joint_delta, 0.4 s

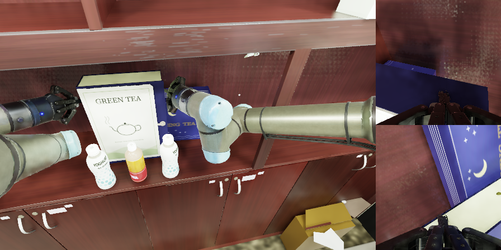R joints 128 -48 75 -191 -109 -55, 683 195 322, 91 30 -29, -39 37 -84, 0. L joints 104 -65 104 -194 -139 102, 680 496 320, 76 -59 -28, 31 -5 95, 1. Camera 49 247 688, 75 -15 -64, -19 -98 1

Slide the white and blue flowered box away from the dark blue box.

R502548414526617467501 L544508480499528498499
